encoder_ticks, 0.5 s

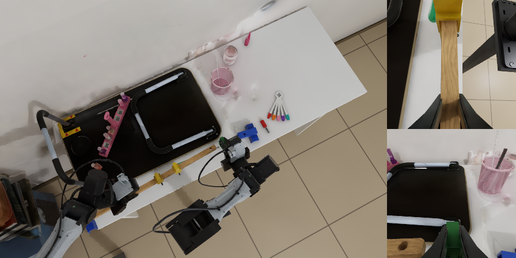R joints -80 72 33 -28 -69 -66, 193 -435 138, 94 3 -33, 3 -100 1, 12. L joints -48 89 57 -29 31 27, 178 -76 113, -10 -66 -75, -98 -5 18, 16. Camera 15 -224 1249, 23 -12 -97, -45 -89 0
1141,2862,2419,1727,1260,1296,12,1503,3057,2696,1719,2403,2358,16

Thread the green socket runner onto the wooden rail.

1147,2849,2411,1730,1231,1300,8,1503,3057,2696,1719,2403,2358,0
